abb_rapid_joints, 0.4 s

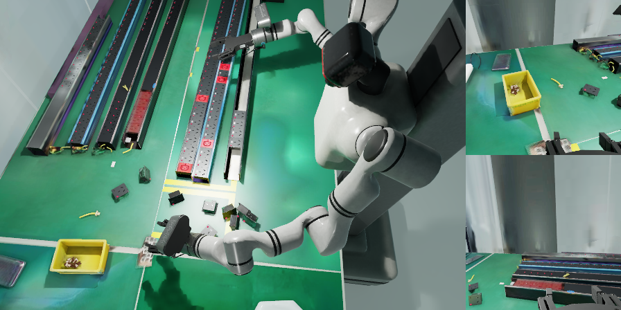R joints -11 122 -57 -105 -102 -58 120, 427 -327 261, 94 24 -25, 25 -97 -2, 62. L joints -21 -117 51 73 135 59 -128, 517 317 125, 77 -23 -60, -28 -96 1, 62. Camera 262 546 1014, 6 -51 -86, -99 -11 0
T_ROB_R: MoveAbsJ [-11.3,121.8,-56.7,-104.8,-101.8,-58.3,119.9], vmax, fine, tool0;
T_ROB_R: g_MoveTo 62.0;
T_ROB_L: MoveAbsJ [-21.1,-117.3,51.3,72.5,135.1,59.2,-128.0], vmax, fine, tool0;
T_ROB_L: g_MoveTo 62.0;

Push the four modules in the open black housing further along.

T_ROB_R: MoveAbsJ [-10.5,113.8,-57.4,-103.5,-101.8,-64.5,120.0], vmax, fine, tool0;
T_ROB_L: MoveAbsJ [-19.5,-120.7,54.5,86.8,146.2,70.6,-142.3], vmax, fine, tool0;
